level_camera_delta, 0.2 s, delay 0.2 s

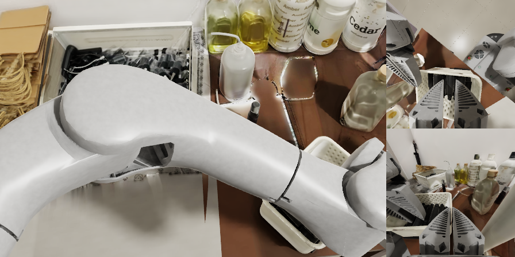R 327 794 303, -60 52 61, 73 6 68, 5. L 252 801 226, 11 98 19, -68 22 -70, 32. Camera 894, 0 90 44, 100 0 0

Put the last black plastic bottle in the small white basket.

R500502499499500500497 L496477498500500500502
